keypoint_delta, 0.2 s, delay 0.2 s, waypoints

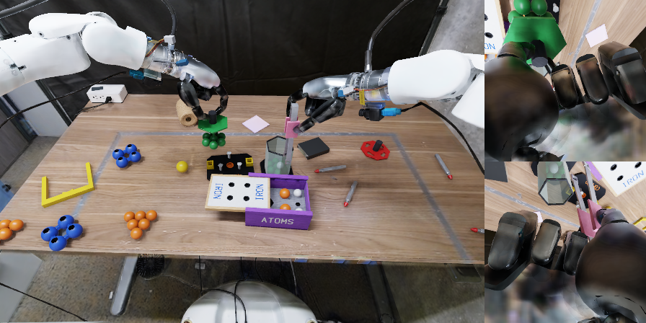R 117 378 470, -49 86 -10, 17 -2 -99, 22, tips -20 -144 239, -19 -177 240, -3 -138 146, 20 -138 142, 36 -148 131. L -80 396 533, 13 99 -11, 64 0 77, 17, tips -27 154 226, -29 180 227, -6 148 137, 11 154 131, 27 162 117. Camera 631, -1 73 68, 100 1 0

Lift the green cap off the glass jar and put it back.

R507517476503502461531499461t500500500i500500500 L499500500492499488512499512t500499500i500500500r500500500
